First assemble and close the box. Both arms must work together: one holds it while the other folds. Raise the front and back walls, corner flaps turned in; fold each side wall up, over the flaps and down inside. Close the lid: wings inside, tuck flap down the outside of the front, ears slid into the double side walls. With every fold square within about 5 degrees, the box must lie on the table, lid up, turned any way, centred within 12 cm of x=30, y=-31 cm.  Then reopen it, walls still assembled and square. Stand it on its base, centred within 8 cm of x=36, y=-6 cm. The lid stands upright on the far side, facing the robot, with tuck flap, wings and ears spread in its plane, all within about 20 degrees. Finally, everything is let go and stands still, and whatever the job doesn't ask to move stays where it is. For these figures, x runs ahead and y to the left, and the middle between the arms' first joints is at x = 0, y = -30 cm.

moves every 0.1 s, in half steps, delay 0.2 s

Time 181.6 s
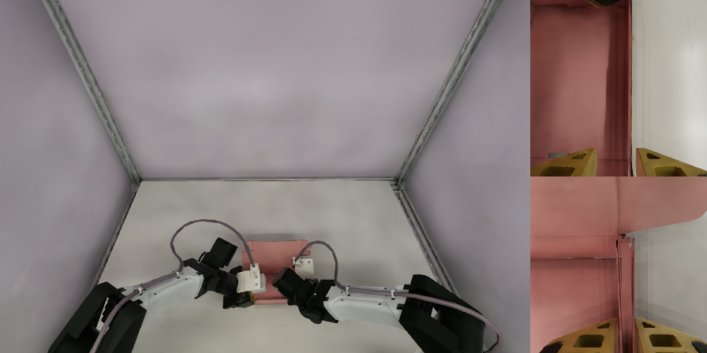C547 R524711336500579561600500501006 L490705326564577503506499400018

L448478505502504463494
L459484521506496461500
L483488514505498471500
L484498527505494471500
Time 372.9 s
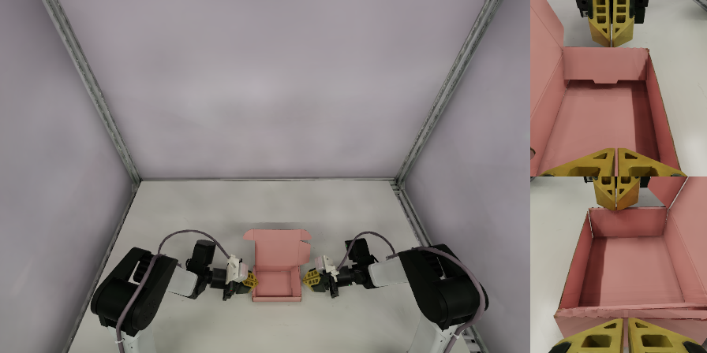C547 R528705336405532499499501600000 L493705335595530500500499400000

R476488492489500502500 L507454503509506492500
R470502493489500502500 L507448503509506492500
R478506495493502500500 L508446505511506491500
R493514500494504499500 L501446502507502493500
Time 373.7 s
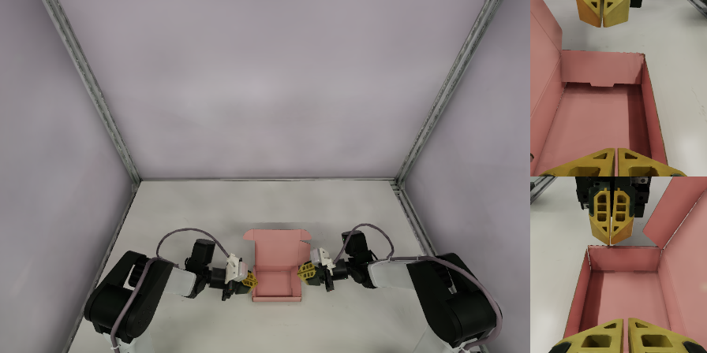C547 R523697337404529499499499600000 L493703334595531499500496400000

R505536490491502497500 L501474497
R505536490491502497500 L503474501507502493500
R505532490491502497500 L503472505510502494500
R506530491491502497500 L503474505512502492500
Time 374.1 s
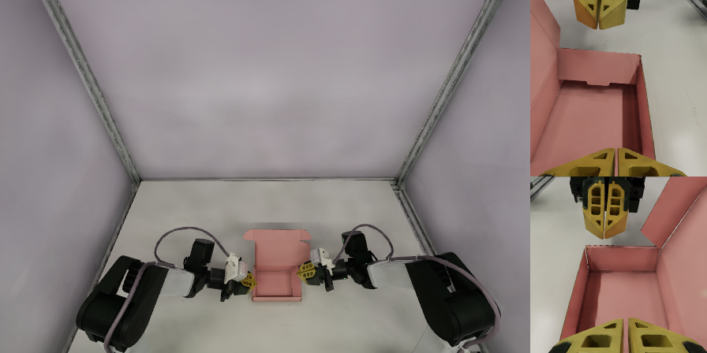C547 R523697337404529500499499600000 L492702332594533499502493400000

R506530491491502497500 L505476504512504492500
R507530488491502497500 L504474502511504491500
R507530488491502497500 L504474502511504491500
R507530488491502497500 L504474502511504491500
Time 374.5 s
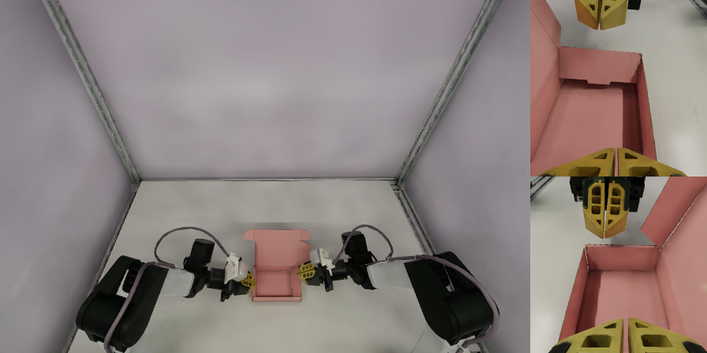C547 R523698337404529500499499600000 L492702333594534499502493400000

R506528491491502497500 L504474502511504491500
R506528491491502497500 L504474502511504491500
R507528488491502497500 L504476502509504492500
R508528490491502497500 L504476502509504492500
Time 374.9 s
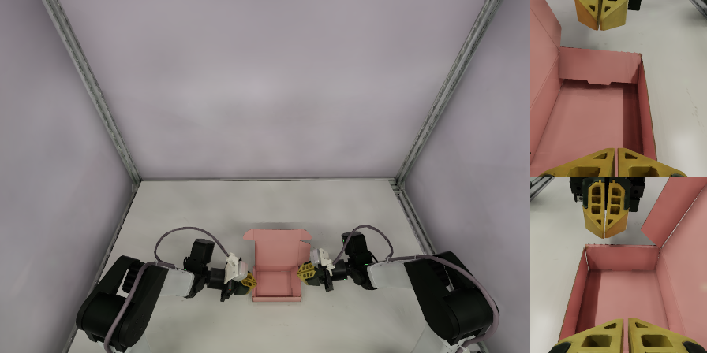C547 R523698337404529500499499600000 L492702333594534500502493400000

R508528490491502497500 L503480501506504494500
R507528488491502497500 L503480501506502494500
R507528488490502495500 L502482499504502495500
R507528488491502497500 L502482499504502495500
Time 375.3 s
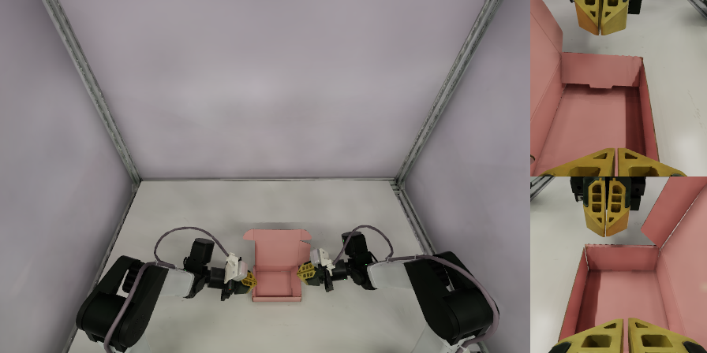C547 R523698337404529500499499600000 L492701333595532500501495400000

R506528491491502497500 L502482499504502495500
R506528491491502497500 L502482499504502495500
R505528490491502497500 L502482499504502495500
R508528490491502497500 L502482499504502495500
R508528490490502495500 L502482499504502495500
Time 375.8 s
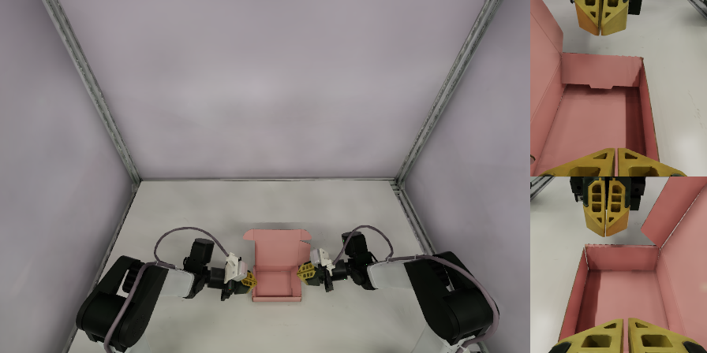C547 R523698337404529500499499600000 L492701333595532500502495400000

R507530488490502495500 L502484499504502495500
R507530488490502495500 L502486499
R507530488490502495500 L502486499
R507528488490500495500 L500488500
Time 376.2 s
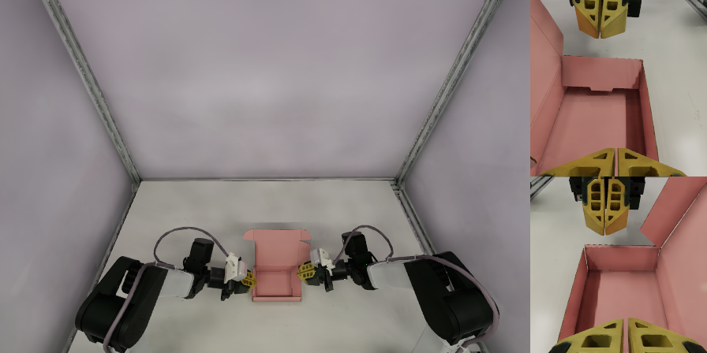C547 R523698338404528500500498600000 L492701333595532500501496400000

R507528488490500495500 L500488500
R507526488491500497500 L500488500
R506524491493502497500 L500488500
R506522491493500497500 L500488500
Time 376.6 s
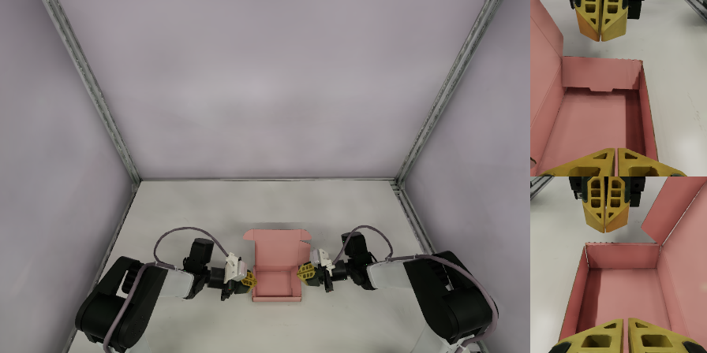C547 R523698337404529500500500600000 L492700333595531500501496400000

R506522491493500497500 L501488502
R506520494493500497500 L503492501
R506518494493500497500 L501496502
R506518494493500497500
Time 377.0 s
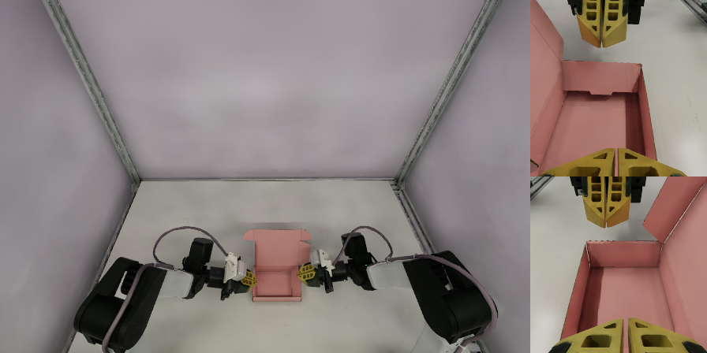C547 R523699337404529499500500600000 L492699333595530500501497400000

R506518494493500497500
R506524491493500497500
R508528490495500496500
R510532489
R511532491
R511532491
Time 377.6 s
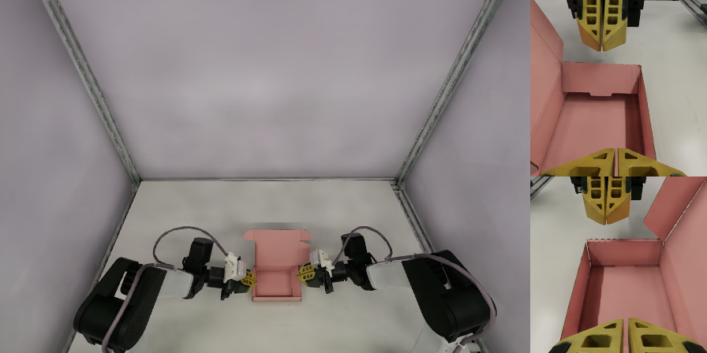C547 R523700337404529499500501600000 L492699333595530500501497400000

R510530494
R510528494
R509526496
R509524496
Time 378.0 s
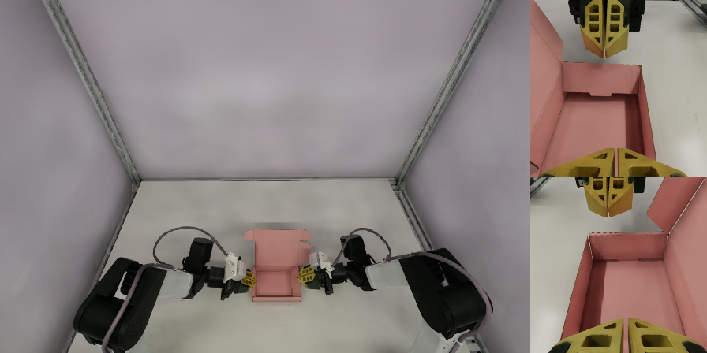C547 R523701336405530498499503600000 L492699333595530500501497400000

R509524496
R509524496
R509524496
R509524496
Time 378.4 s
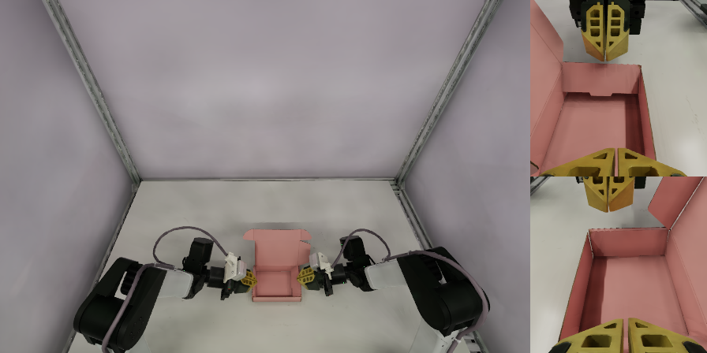C547 R523703336405530498499503600000 L492699333595530500501497400000

R509522496
R509522496
R508522495
R508520495
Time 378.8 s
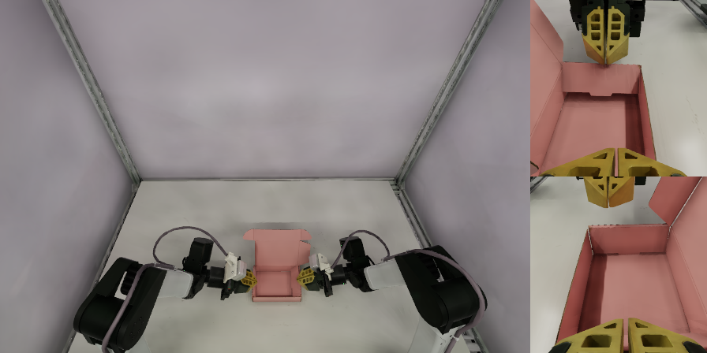C547 R523704336405530498499503600000 L492699333595530500501497400000

R508520495
R509518496
R509518496
R509518496
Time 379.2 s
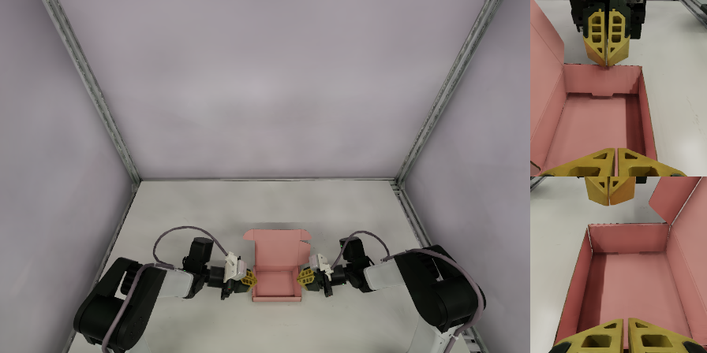C547 R523704336405530498499503600000 L493699333595530500501497400000

R509518496
R509518496
R509518496
R508518495
R508518495
R506516494
R507514496
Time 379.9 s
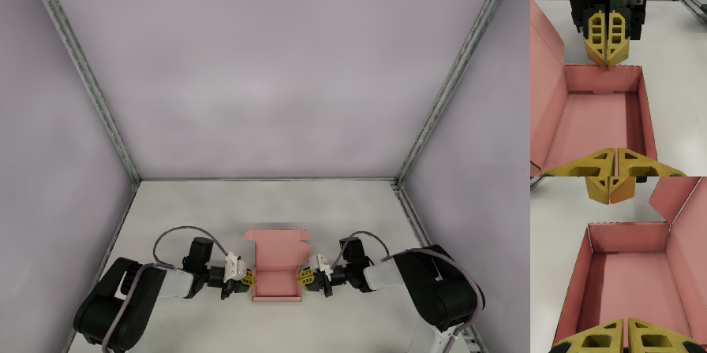C547 R523705336405530498499502600000 L493699333595530500501497400000

R507512496
R507512496
R506514494
R506514494
R507512496
R507512496
R507514496
R506512494
R506512494
R506514494
R507514496
R507512496
R507512496
R507514496
R508514495
R508514495
R510514494
R510514494
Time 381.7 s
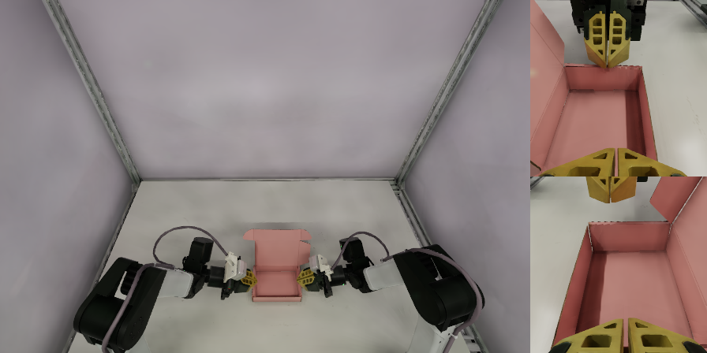C547 R523705336405530498499502600000 L493699333595530500501497400000

R510514494
R511514495
R511514495
R511514495
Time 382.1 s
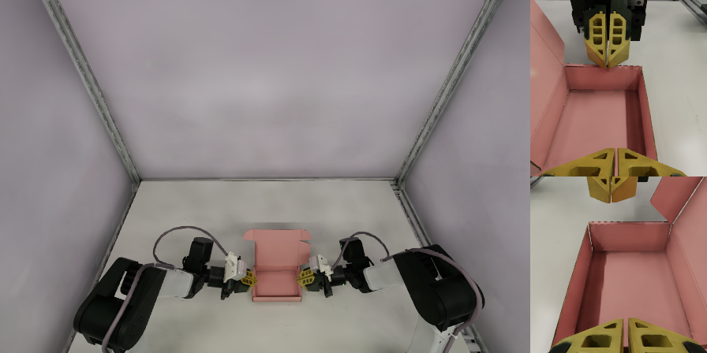C547 R523705336405530498498501600000 L493699333595530500501497400000

R511514495494502499500
R511514495493502500500
R510514494493502500500
R510514494494502499500
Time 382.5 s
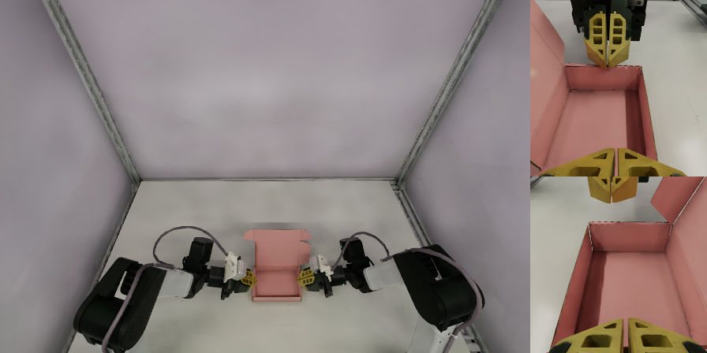C547 R523705336405530498498500600000 L493699333595530500501497400000

R508514495494502499500
R508514495494502499500
R508514495494502499500
R508514495494502499500
R508514495494502499500
R508514495494502499500
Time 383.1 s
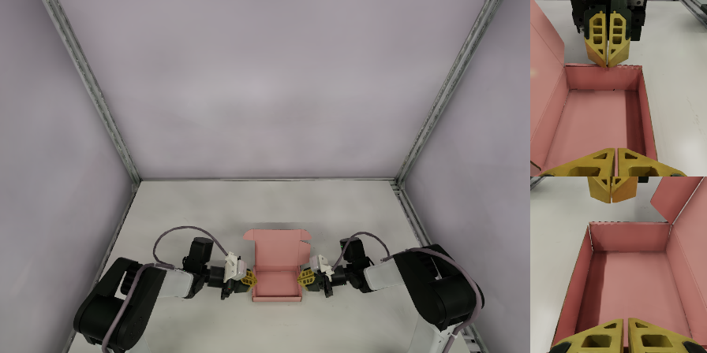C547 R523705336404529498498501600000 L493699333595530500501497400000

R506514494495502496500
R503514493495502496500
R501514494495502496500
R501514494495502496500
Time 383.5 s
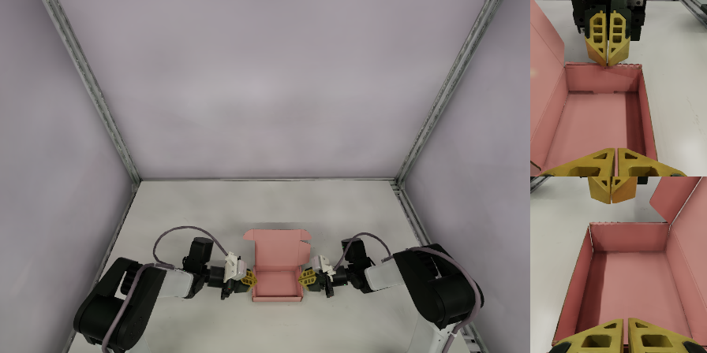C547 R524705336404528498498501600000 L493699333595530500501497400000

R501514494494502494500
R503514493494502494500
R501514494494502494500
R501514494494502494500
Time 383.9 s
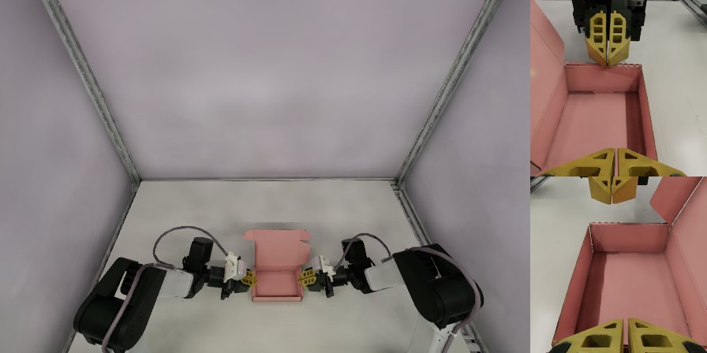C547 R524705336404528498498500600000 L493699333595530500501497400000

R502514496494502494500
R502514496494502494500
R502514496494502494500
R502512496494502494500
R502512496495502496500
R502512496494502494500
R501510497497502495500
R498508497498500497500
R496504498
R494502499499500498500
R496504498
R496504498
R496504498 L506500491499500517514
R496504498 L514500484500500533512
R496504498 L518502479501500549522
R496504498 L518512469499500558513
R494494499501498502500 L511528465494498565520
R491484501504496507500 L502540463492494569513
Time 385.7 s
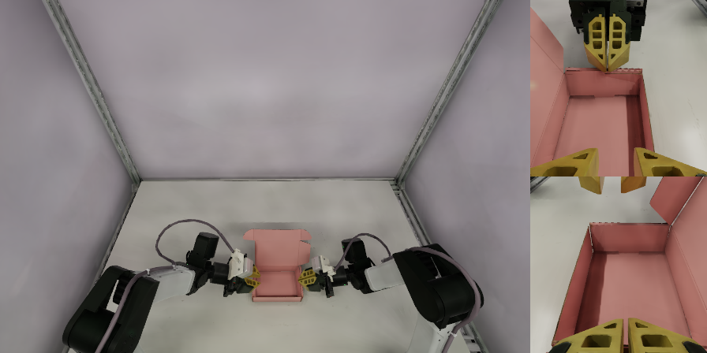C547 R524705336404528498498500600000 L496695333592540500500500400021

R489474502508492509500 L499538465493494571519
R488464503510490512500 L496532467496494571513
R488444503510492512500 L489534476497494554507
R488422503509492511500 L483540485496492538500
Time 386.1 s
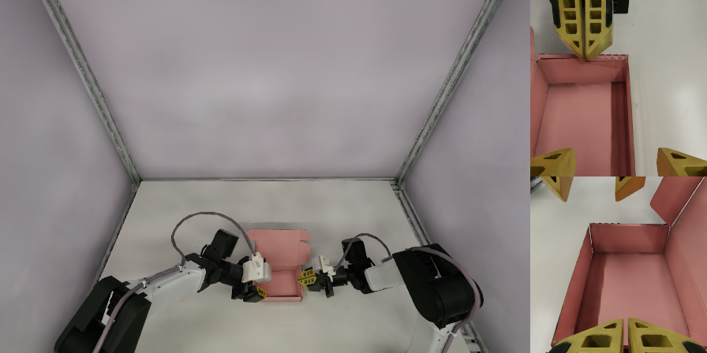C547 R524705336404527498498499600000 L501696328577563498499499400046

R509416503502496503500 L476546489496492527500
R532410501497502495500 L484544494496494519500
R547428510497516495515 L487540491495496515500
R554452510495526496515 L490538488494498513500
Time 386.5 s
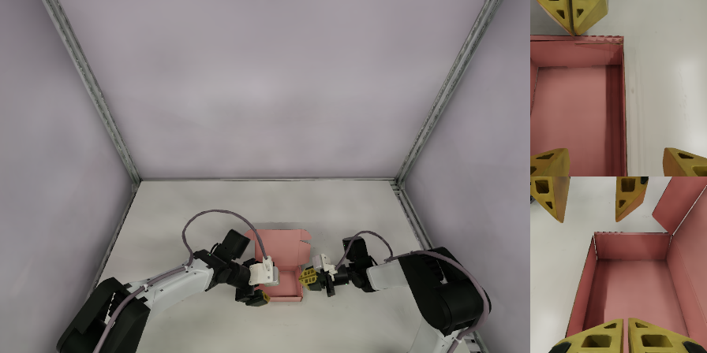C547 R525700336404528498498500600000 L501698327568573500500500400049

R555474512495534496527 L490536488496498512500
R555484515495540496517 L490534488496498512500
R554478529501544497524 L490534488496498512500
R554470539507546496516 L490534488495498510500
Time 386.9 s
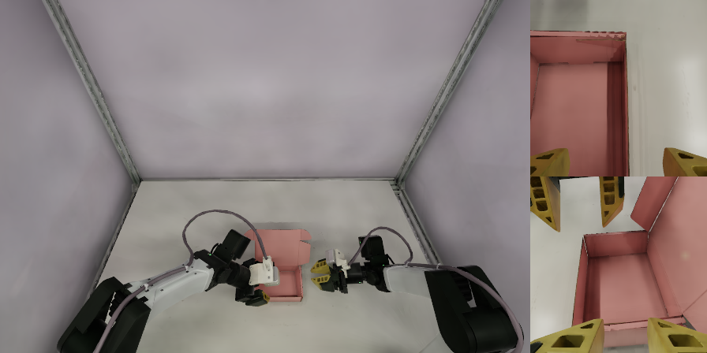C547 R534696336405531509511505599026 L501698328567574500501500400049

R536466538511534498508 L490534488495498510500
R512472545512520500500 L490534488495500510500
R495480548513510501500 L490534488495500510500
R488486548511506502500 L491534487495500510500
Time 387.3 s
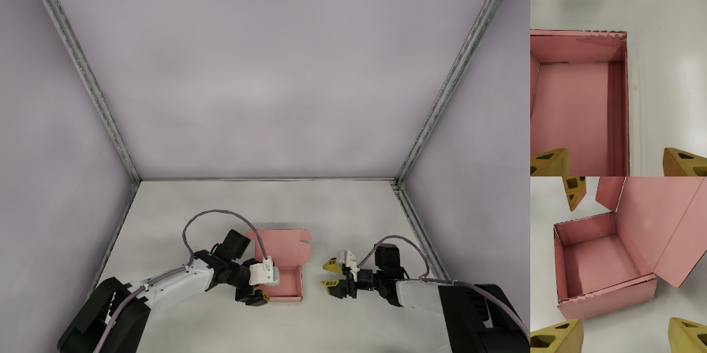C547 R541697338410534526530507595045 L501698328567574501501500400049

R487486546510504501500 L491534487495500510500
R487478546513502501500 L490534488495500510500
R483470547517500501500 L490534488495500510500
R481470545517500501500 L491534487495500510500
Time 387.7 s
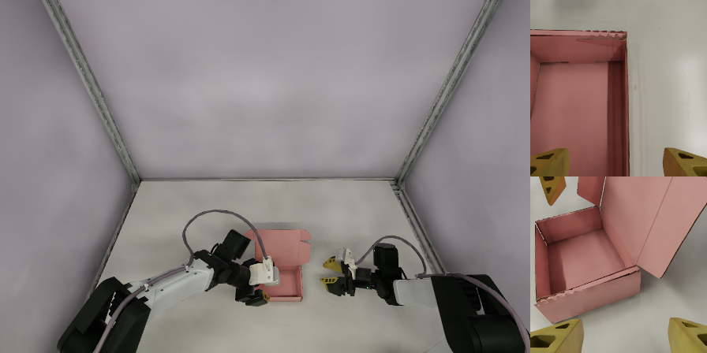C547 R542700340411535529534509594045 L501698328567574501501500400049

R483470540515500502500 L491534487495500510500
R484470539515500502500 L490534488495500510500
R484470539514500503500 L490534488495500510500
R483468537515498502500 L491534487495500510500
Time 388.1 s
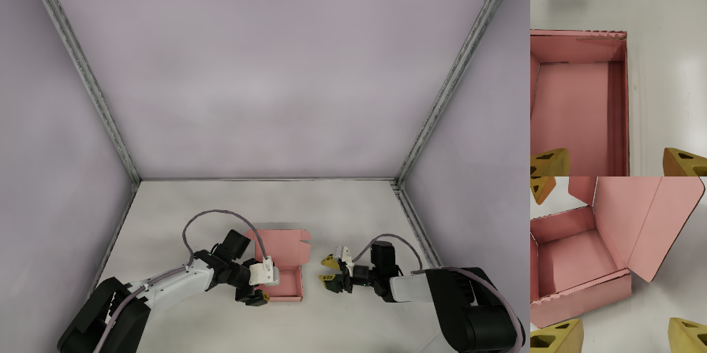C547 R541701343411535530535508593045 L501698328567574501501500400049

R484468534515498502500 L491534487495500510500
R484466531515498502500 L491534487495500510500
R486466530514500503500 L490534488495500510500
R487466528514500503500 L490534488495500510500
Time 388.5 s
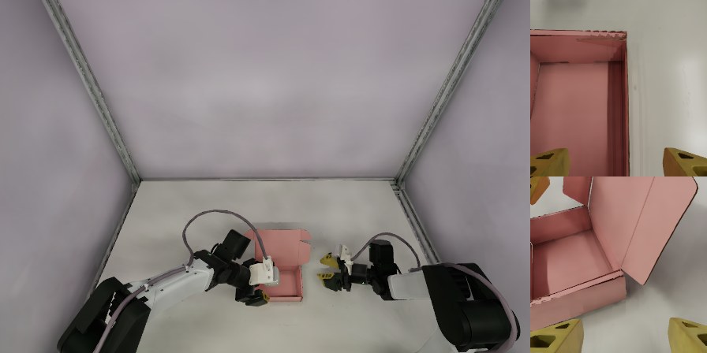C547 R540702345411535530535508593045 L501698328567574501501500400049

R487466528514500503500 L490530488495500510500
R487466525513498501500 L491526489497500509500
R487468525513498501500 L491524489497500509500
R487468525513498501500 L492524488497500509500
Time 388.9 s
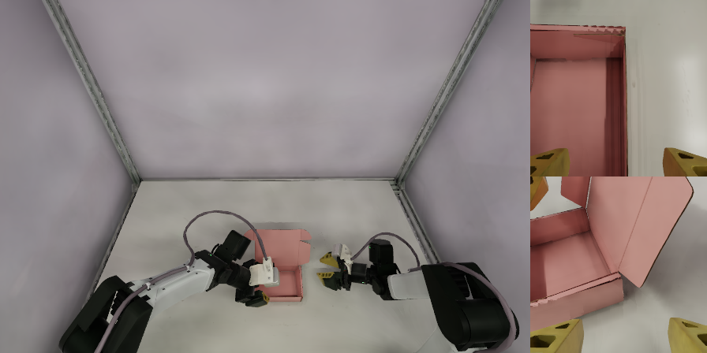C547 R540702345411535530535508593045 L501700327566575500501499400049

R486470523513498501500 L492524488497500509500
R486470523513498501500 L492524488497500509500
R486470523513498501500 L491524489497500509500
R488470522513498501500 L491524489497498509500
R489470524513498501500 L491524489495500508500
R490472521511500502500 L491524489495500508500
R493474519510500501500 L491524489495500508500
R492476517508500502500 L491524489495500508500
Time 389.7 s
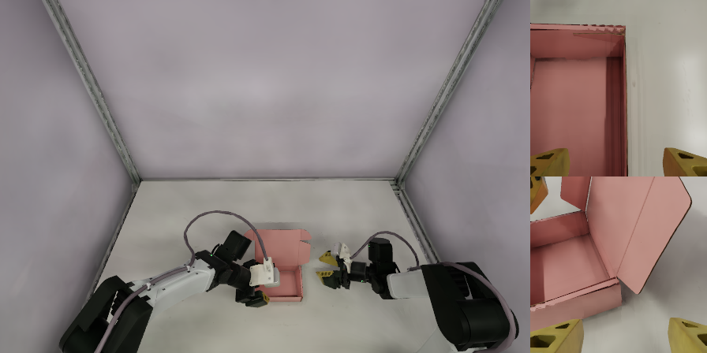C547 R540701346411534530534506594045 L501700327566575500501499400049

R492476517508500502500 L491524489495500508500
R492476517508500502500 L491524489495500508500
R492476517508500502500 L492520491497500507500
R492476517510500501500 L496514493
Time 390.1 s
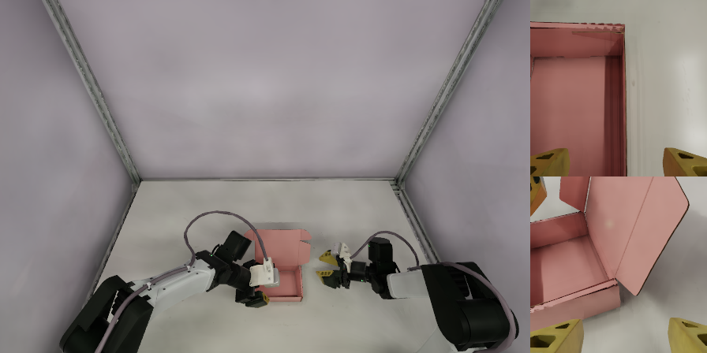C547 R540701346411534531535506594045 L500701327565576500501499400049

R492476517510498501500 L498506497
R492476517510498501500 L499504498
R493476514510498501500 L499502498
R493478514508498502500
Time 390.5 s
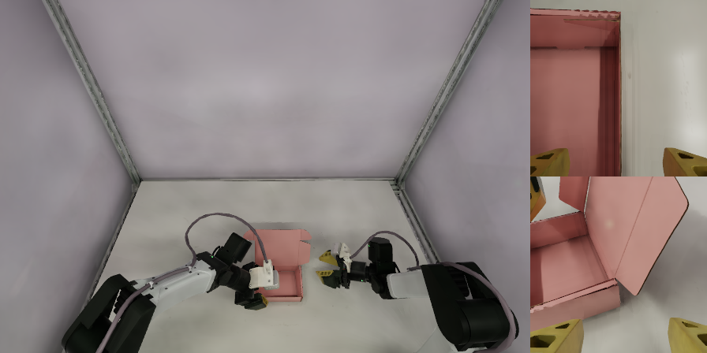C547 R540701347411534531535506594045 L500702326564577499501498400049

R491478513508498502500
R491478513508498502500
R491478513508498502500 L502518496501500502491
R491478513508498502500 L507534493501500502491
R491478513508498502500 L507536496501500502490
R494480513508500502500 L508526505502498499495
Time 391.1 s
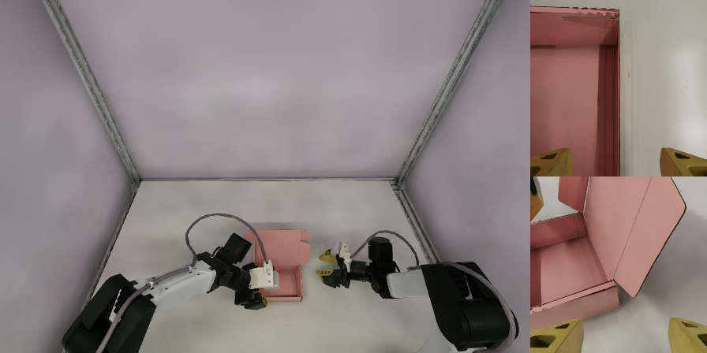C547 R540700347411534531535506594045 L500703326564577499501498400046

R487486513506500501500 L510510515507498496500
R478494514 L510506515506498494500
R472500516 L508506512506498494500
R473506517 L506504510504498495500
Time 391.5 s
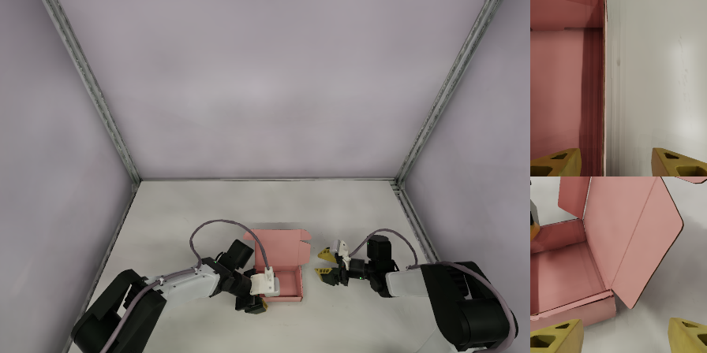C547 R538699348411533531534504594045 L500709324562579497500496400037

R484506515 L506500510504498495500
R485502517 L508496512504498495500
R487500518 L506496510
R485502517 L505496508
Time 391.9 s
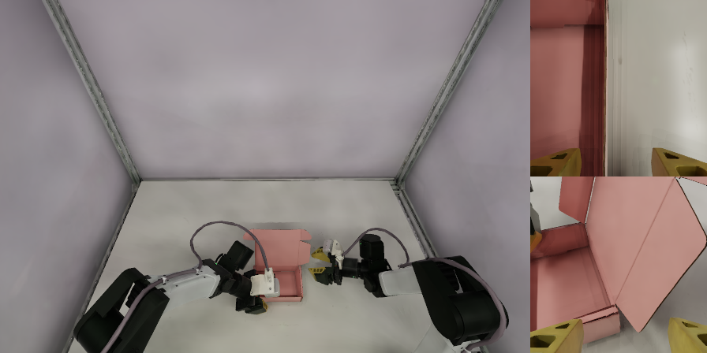C547 R534700349410533529532504595045 L500710324562578497500496400037

R490502514 L505496508
R490502514 L505496508
R491500515 L504496507
R491502513 L505496508
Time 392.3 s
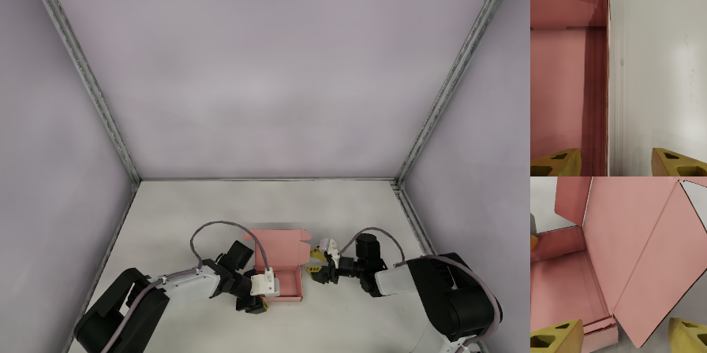C547 R531700350410533530533504594045 L500710324562578498500497400037

R493502512 L505496508
R497502509 L505496508
R498500508 L505496508
R501498509 L505496508
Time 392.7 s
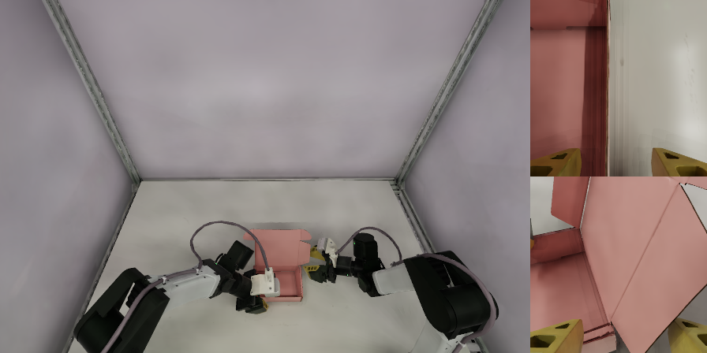C547 R530701351410533530533504594045 L500710324562578498500497400037

R501498509 L504496507
R500500507 L503498505
R500500507
R500500507
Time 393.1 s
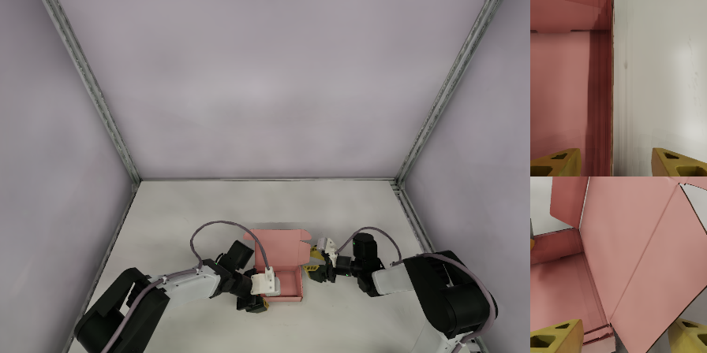C547 R530701351410532530533504594045 L500710325563578499501498400037

R500500507
R500500507
R500500507
R500500507
R502500506
R500500504
hold
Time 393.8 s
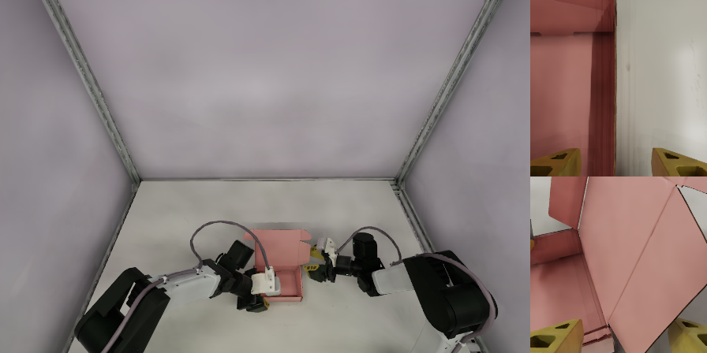C547 R530701351410532530533504594045 L501710325563577499501498400037

hold
L496494498500500500494
L494488499500500500494
L487488499500500500490
L483488496500500500493
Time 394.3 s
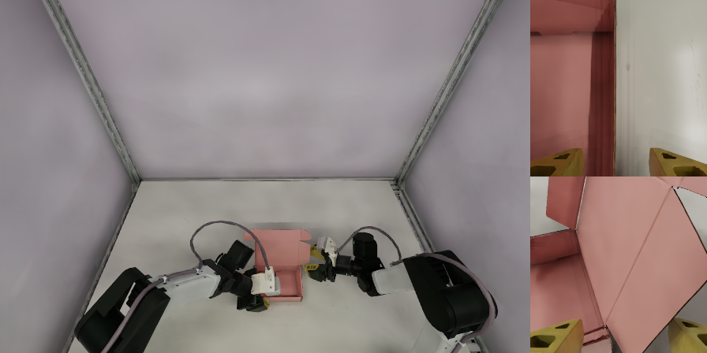C547 R530700351411532531534503594045 L501710325563577499501498400033

L483488496
L487486494
L494484494
L494482494
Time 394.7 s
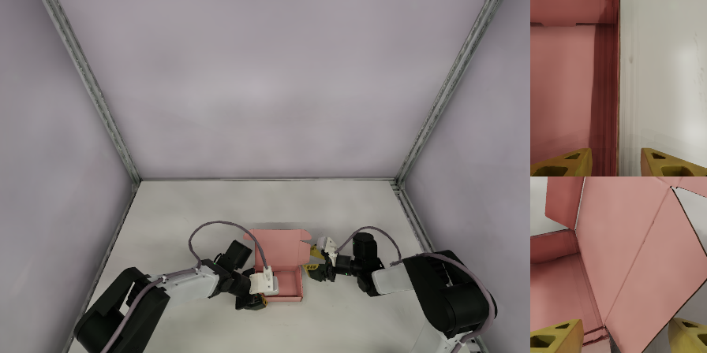C547 R530701352411532531534503594045 L499711326563578500503497400025

L494484494502504499475
L496484493502504499475
L496482493502504499492
L494484494
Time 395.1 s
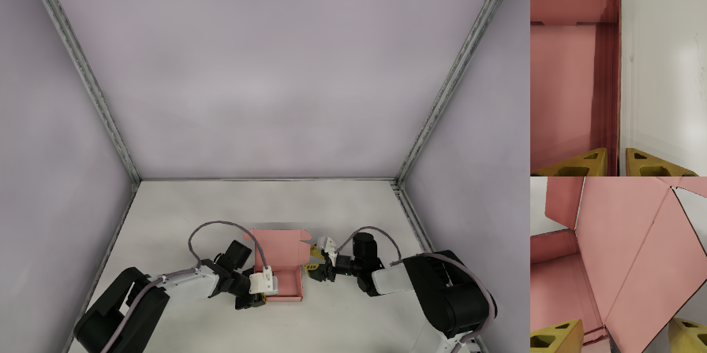C547 R530701352411532531534503594045 L499711326563578500503497400008

L494484494
L494484494
L494484494
L494484494
L497484495
